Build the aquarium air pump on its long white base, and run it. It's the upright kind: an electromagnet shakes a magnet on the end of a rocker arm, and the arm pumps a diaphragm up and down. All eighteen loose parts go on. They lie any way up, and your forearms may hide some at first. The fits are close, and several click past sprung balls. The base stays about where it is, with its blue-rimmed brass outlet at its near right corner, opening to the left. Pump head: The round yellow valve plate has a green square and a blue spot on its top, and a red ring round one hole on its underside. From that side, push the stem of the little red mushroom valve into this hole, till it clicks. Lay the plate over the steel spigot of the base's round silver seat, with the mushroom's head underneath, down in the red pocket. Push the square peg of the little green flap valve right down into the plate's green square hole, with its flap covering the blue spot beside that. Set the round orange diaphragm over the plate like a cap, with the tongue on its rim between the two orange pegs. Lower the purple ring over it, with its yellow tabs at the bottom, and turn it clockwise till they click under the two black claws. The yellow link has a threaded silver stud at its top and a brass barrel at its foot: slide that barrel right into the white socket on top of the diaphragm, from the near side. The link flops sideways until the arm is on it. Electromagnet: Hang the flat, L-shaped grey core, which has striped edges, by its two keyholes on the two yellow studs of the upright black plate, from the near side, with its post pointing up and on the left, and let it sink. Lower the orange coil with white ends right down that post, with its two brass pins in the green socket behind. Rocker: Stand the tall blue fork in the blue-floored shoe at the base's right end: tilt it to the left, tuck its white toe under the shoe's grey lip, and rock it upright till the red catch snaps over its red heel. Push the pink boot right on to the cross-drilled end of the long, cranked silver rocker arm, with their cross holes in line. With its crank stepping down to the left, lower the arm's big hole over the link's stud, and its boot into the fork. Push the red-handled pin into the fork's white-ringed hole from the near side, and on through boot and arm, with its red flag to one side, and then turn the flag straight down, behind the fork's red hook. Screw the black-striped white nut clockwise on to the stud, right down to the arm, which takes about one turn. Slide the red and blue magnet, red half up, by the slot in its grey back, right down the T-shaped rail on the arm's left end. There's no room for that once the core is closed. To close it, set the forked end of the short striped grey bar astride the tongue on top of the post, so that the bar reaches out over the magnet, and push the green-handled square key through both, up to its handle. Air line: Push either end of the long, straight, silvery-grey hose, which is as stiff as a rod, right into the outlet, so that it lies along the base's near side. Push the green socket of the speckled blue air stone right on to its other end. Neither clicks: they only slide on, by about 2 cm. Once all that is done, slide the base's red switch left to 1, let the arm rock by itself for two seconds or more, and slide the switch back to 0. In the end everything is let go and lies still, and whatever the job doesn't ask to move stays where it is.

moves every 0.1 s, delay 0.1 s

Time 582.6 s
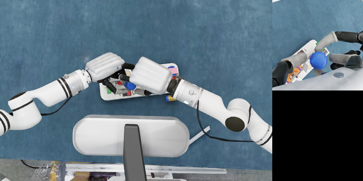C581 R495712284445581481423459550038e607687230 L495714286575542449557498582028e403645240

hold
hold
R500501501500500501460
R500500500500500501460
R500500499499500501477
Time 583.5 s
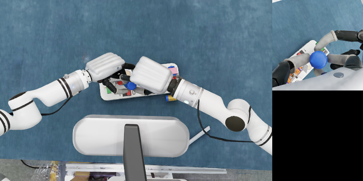C581 R496712285444581481424459550028e607688229 L495714286575542449557498582028e403645240

hold
hold
L499500500500500499521
L499500500500500499521
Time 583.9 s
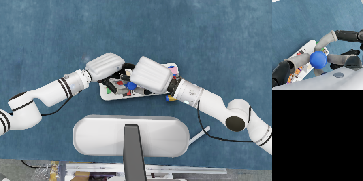C581 R496712285444581481424459550028e607688229 L495714286575542449557497582028e403645240

L500500500500500500517
L501500498500500500505
R500499502
hold
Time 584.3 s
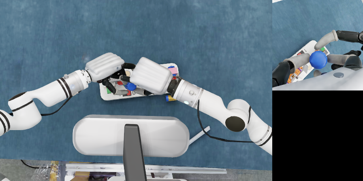C581 R496712284444581481424459550028e607688229 L494714286575542450557497582038e403645239

hold
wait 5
R503489499
R506478499
R509472499503500499490
